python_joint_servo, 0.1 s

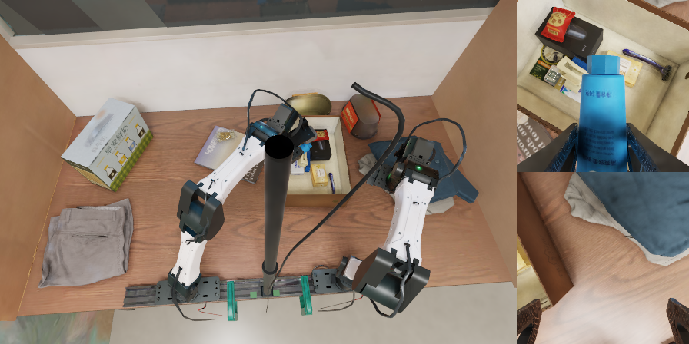R joints -29 73 67 -60 0 0, 249 -391 217, 35 -20 -91, -50 -87 0, 92. L joints -41 121 117 -55 13 21, 380 -120 211, 24 -49 -84, -91 -42 -2, 36. Camera -104 18 1007, 47 -2 -88, -6 -100 -2
right.servo_j([-0.504, 1.272, 1.167, -1.053, -0.008, 0.000])
right.gripper.move(0.092)
left.servo_j([-0.708, 2.119, 2.037, -0.954, 0.225, 0.374])
left.gripper.move(0.036)

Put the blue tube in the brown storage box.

right.gripper.move(0.093)
left.servo_j([-0.752, 2.240, 2.122, -0.947, 0.356, 0.534])
left.gripper.move(0.032)
